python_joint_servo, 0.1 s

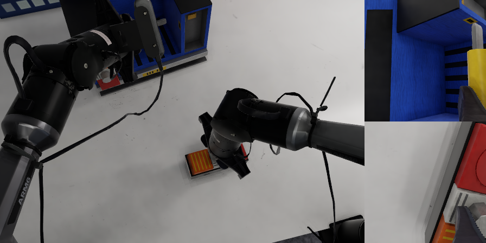R joints 46 104 -72 0 63 119, 233 -52 73, -1 0 -100, -95 -32 0, 30. L joints -23 99 -87 -15 30 82, 455 66 249, 67 -43 -61, -70 -8 -71, 16. Camera 91 66 683, 36 -9 -93, -24 -97 0
right.servo_j([0.799, 1.810, -1.250, -0.006, 1.092, 2.068])
right.gripper.move(0.030)
left.servo_j([-0.399, 1.729, -1.514, -0.263, 0.528, 1.429])
left.gripper.move(0.016)

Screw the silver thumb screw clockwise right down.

right.servo_j([0.806, 1.811, -1.255, -0.012, 1.103, 2.069])
right.gripper.move(0.031)
left.gripper.move(0.000)
